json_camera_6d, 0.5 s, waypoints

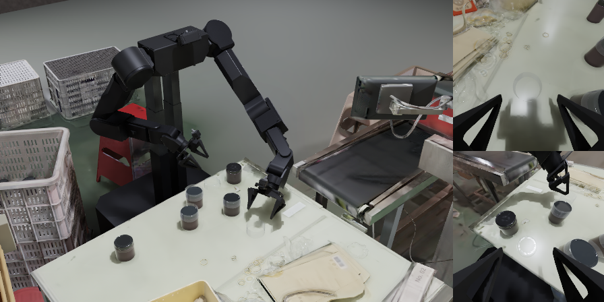R -98 42 1943, 78 62 11, -31 53 -79, 85. L 125 221 1765, -41 90 -15, -84 -31 44, 93. Camera 1251, 0 -83 -56
{"right": {"position": [-0.098, 0.042, 1.943], "rotation": [0.545, -0.579, -0.607, -0.309, 0.534, -0.787], "gripper": 0.085}, "left": {"position": [0.125, 0.221, 1.765], "rotation": [-0.351, -0.305, -0.885, -0.841, -0.314, 0.441], "gripper": 0.093}}

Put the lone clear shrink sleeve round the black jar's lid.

{"right": {"position": [-0.099, 0.042, 1.942], "rotation": [0.544, -0.580, -0.606, -0.309, 0.533, -0.788], "gripper": 0.086}, "left": {"position": [0.119, 0.230, 1.760], "rotation": [-0.356, -0.309, -0.882, -0.840, -0.308, 0.447], "gripper": 0.094}}
